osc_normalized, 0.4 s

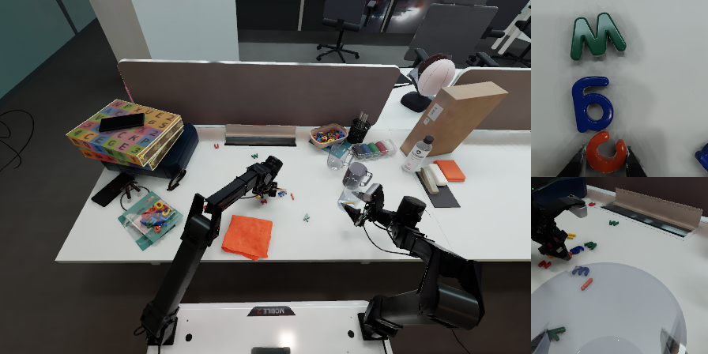R 356 -283 143, 70 67 -22, 69 -72 -1, 65. L 481 1 13, 40 -7 -91, -19 -98 0, 22. Camera -78 34 817, 62 -3 -79, -2 -100 3

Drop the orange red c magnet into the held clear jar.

[0.000, 0.000, 0.000, 0.000, 0.000, 0.000, 0.44, -0.006, 0.004, 0.105, -0.018, -0.019, -0.035, 1.00]
